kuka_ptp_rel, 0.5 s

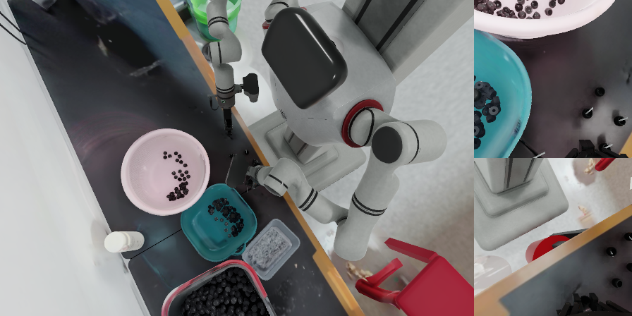R joints 14 89 -142 -122 -146 -68 95, 188 -110 42, 14 32 -94, 42 84 35, 15. L joints -25 -103 134 109 137 78 -198, 205 60 40, 4 -30 -95, -74 -65 18, 0. Camera 346 219 1046, -13 -22 -97, -86 50 0

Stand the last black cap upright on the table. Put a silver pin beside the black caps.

R: PTP_REL {A1 -6.20, A2 -1.64, A3 4.07, A4 5.97, A5 11.99, A6 11.93, A7 -1.42}
R: GRIP(9.0)
L: PTP_REL {A1 5.11, A2 3.79, A3 -0.63, A4 -2.65, A5 -7.73, A6 -13.41, A7 14.71}
L: GRIP(0.0)
